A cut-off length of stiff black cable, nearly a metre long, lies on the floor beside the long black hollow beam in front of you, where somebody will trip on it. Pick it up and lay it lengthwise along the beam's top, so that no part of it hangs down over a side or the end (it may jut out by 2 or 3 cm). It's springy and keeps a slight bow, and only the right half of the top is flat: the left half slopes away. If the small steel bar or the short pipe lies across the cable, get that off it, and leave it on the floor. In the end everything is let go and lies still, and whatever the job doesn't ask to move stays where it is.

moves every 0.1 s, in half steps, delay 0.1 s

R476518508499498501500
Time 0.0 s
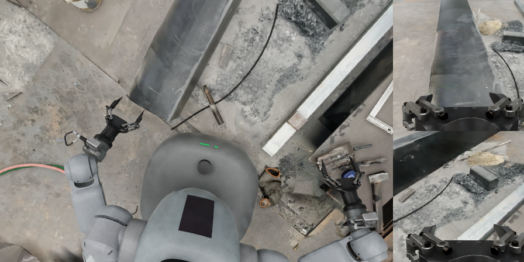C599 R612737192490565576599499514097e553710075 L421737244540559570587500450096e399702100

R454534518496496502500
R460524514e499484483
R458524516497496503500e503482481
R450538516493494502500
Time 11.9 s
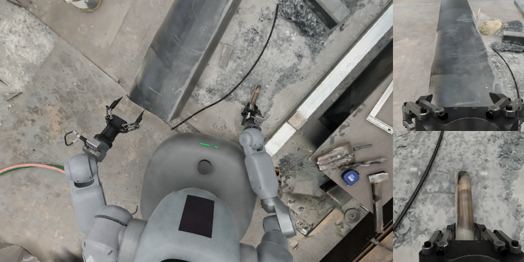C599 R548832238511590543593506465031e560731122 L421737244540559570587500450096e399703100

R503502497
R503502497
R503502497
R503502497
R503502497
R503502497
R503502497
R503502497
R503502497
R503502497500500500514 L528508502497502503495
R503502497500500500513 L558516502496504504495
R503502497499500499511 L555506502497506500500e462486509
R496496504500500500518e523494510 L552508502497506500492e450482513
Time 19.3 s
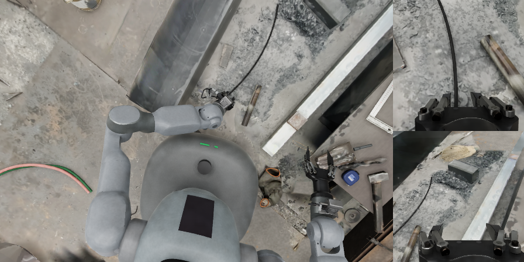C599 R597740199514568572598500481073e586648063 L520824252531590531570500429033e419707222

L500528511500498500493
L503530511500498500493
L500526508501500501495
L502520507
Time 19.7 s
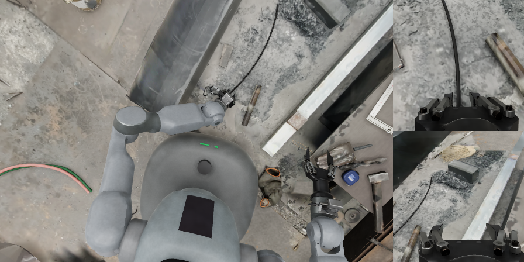C599 R597740199514568572598500481073e586648063 L521830255531590531571500430027e423709221

L500520508
L503518506
L500512503
L499512501499500501495
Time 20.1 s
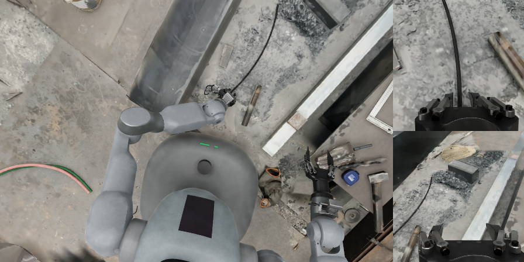C599 R597740199514568572598500481073e586648063 L522833256531590531571500430026e426710221

L501512501499500501495
L502512504
L501512501
L500510503
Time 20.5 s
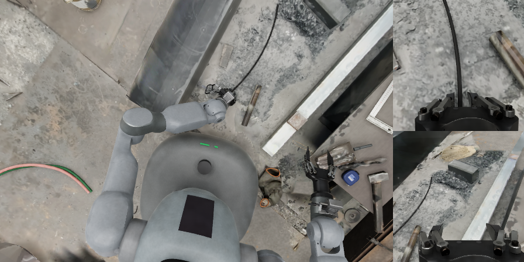C599 R597740199514568572598500481073e586648063 L522835257530590531571500430022e428710220

L500506500
hold
hold
hold
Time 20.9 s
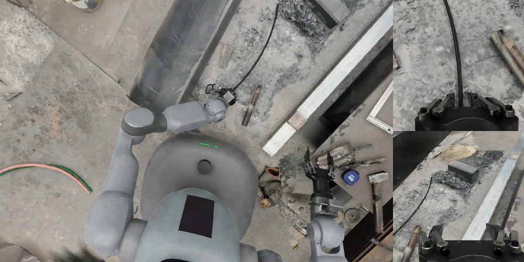C599 R597740199514568572598500481073e586648063 L522836257530590531571500430021e429711220

L499504499
L499506499
L499506499
L497506497
L496506496
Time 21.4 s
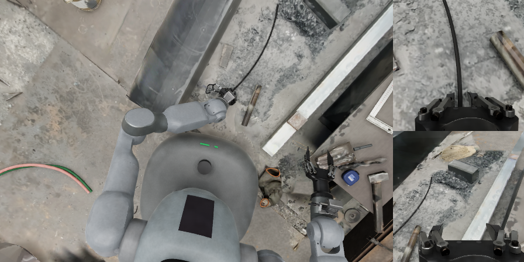C599 R597740199514568572598500481073e586648063 L523836257531590531571500430021e429711220

L494506497
L494506497
L494506497
L494506497
L494506497
L494506497
L494506497
L494506497
L494506497
L494506497
L494504497500500500492
L494504497500500500492
L496504496499500501481
L497502494499500501485
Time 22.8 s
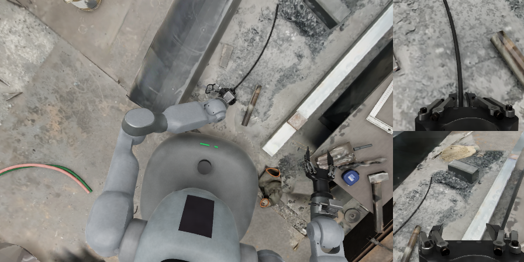C599 R597740199514568572598500481073e586648063 L523836258531590532571501430011e429711220

L498502496500500500493
L500500497500500500494
L500500497500500500494
L500480497
L501458499501500499494
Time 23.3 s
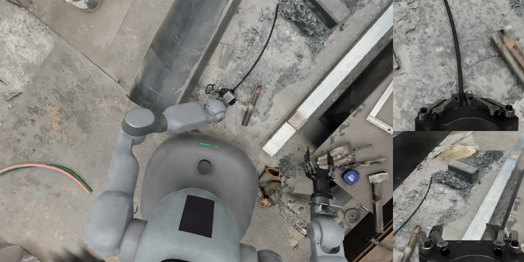C599 R597740199514568572598500481073e586648063 L522836257530590531571501430007e428710220

L509426508504500493494
L513404512505500491494
L515388514507500493494
L519378509505500491494e450478511
